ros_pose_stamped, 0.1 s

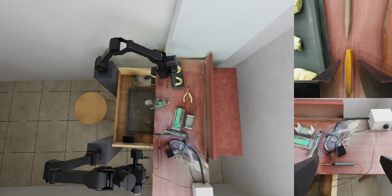R 351 -313 282, 76 -1 -65, 0 -100 1, 86. L 483 269 18, 35 -17 -92, -93 -1 -36, 22. Camera 346 -103 1041, -1 18 -98, 100 2 0
right_pose: {position: {x: 0.3505, y: -0.3130, z: 0.2815}, orientation: {x: 0.908, y: -0.001, z: 0.418, w: 0.003}}
right_gripper: {position: 0.0858}
left_pose: {position: {x: 0.4825, y: 0.2687, z: 0.0177}, orientation: {x: -0.685, y: 0.700, z: -0.189, w: 0.068}}
left_gripper: {position: 0.0224}

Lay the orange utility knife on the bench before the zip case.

right_pose: {position: {x: 0.3505, y: -0.3130, z: 0.2816}, orientation: {x: 0.908, y: -0.001, z: 0.419, w: 0.004}}
right_gripper: {position: 0.0860}
left_pose: {position: {x: 0.4766, y: 0.2705, z: 0.0503}, orientation: {x: -0.685, y: 0.701, z: -0.188, w: 0.067}}
left_gripper: {position: 0.0221}
